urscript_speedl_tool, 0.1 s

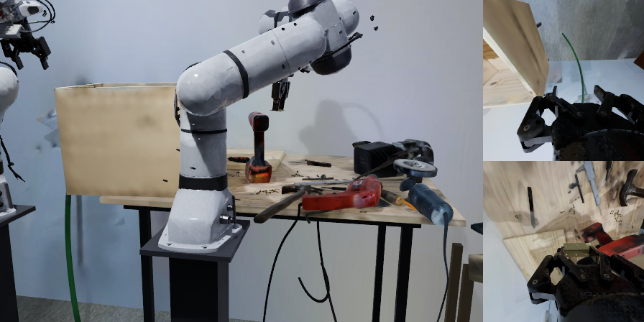R 131 153 1634, -13 99 0, -34 -4 -94, 64. L -678 15 1524, 9 89 44, -98 0 20, 88. Camera 389, 0 21 98, 100 0 0

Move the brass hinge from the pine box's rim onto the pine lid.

speedl(in_tool([-0.028, -0.143, 0.239, -0.11, -0.02, -0.71]), a=5) # right
rq_move(184) # right
speedl(in_tool([0.000, 0.000, 0.000, 0.00, 0.00, 0.00]), a=5) # left
rq_move(0) # left
